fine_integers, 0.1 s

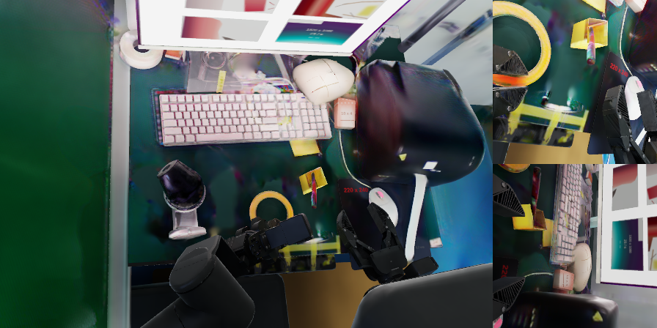R 269 -270 82, 93 20 -31, 21 -98 0, 74. L 227 -94 37, 21 -63 -74, -95 -31 0, 17. Camera 152 200 872, 26 -25 -93, -6 -97 24
26918,-26990,8181,-24353,-2537,-17693,7409,22665,-9376,3702,21050,-15216,8044,1653

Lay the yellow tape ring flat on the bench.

26910,-26974,8177,-24352,-2548,-17692,7354,22371,-9627,3007,21057,-15154,8049,0
